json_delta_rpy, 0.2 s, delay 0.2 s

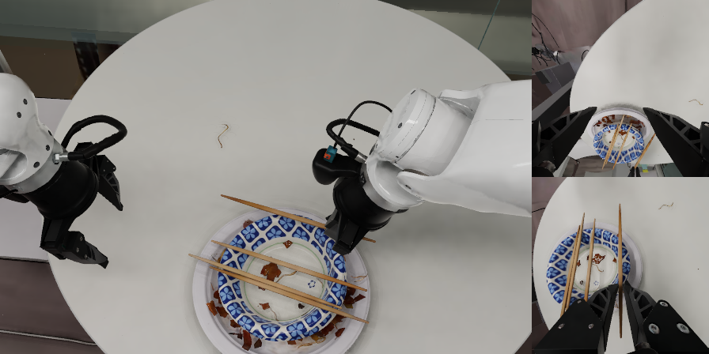R 435 -111 131, 14 30 -94, 90 -43 0, 5. L 426 188 137, -5 -31 -95, 99 -16 0, 71. Camera 67 -17 827, 54 -1 -84, -2 -100 0

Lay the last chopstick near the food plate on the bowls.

{"right": {"position": {"x": -10.1, "y": 2.4, "z": -12.8}, "grip": 0.00}, "left": {"grip": 1.00}}
